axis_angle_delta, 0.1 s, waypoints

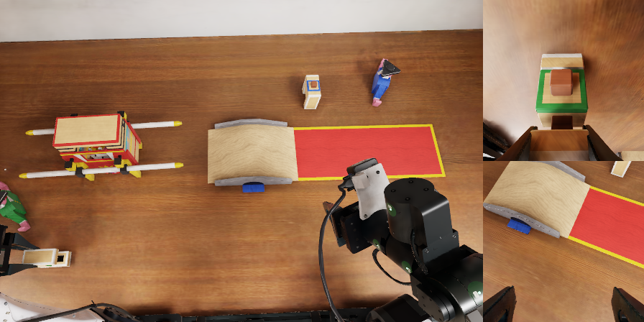R 215 -157 207, 62 26 -74, 38 -92 -1, 65. L 151 454 65, 0 -49 -87, 100 1 -1, 31. Camera 66 30 793, 36 -1 -93, -3 -100 0

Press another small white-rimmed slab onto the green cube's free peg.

right position: 0.0 0.0 0.0; rotation: -0.21 0.83 0.51 0.6; gripper: 6.6
left position: -0.3 -0.3 -0.3; rotation: -0.88 0.32 0.34 1.2; gripper: 0.0
